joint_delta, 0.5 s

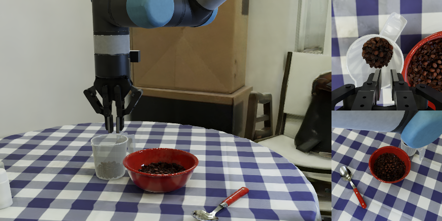R joints -205 -52 83 -121 -90 50, 686 -178 126, 0 0 -100, -97 -25 0, 13. Camera 272 524 351, 37 -90 -23, -92 -38 0

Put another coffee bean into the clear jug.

R463375749373502136499
